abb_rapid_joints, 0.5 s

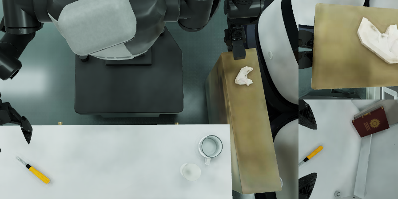R joints 19 -8 -28 -153 17 71 60, 373 -340 222, 77 22 -60, 27 -96 0, 92. L joints 70 35 9 -99 41 15 12, -55 489 -132, 22 20 -95, 10 -98 -18, 2. Camera 393 103 1426, -15 0 -99, 1 100 0
T_ROB_R: MoveAbsJ [19.1,-7.9,-28.1,-152.8,17.3,70.6,59.8], vmax, fine, tool0;
T_ROB_R: g_MoveTo 92.4;
T_ROB_L: MoveAbsJ [69.6,35.1,8.9,-99.2,40.7,15.2,11.7], vmax, fine, tool0;
T_ROB_L: g_MoveTo 1.8;

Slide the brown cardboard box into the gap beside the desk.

T_ROB_L: MoveAbsJ [68.7,36.6,10.4,-100.1,41.0,14.7,11.9], vmax, fine, tool0;
T_ROB_L: g_MoveTo 2.2;
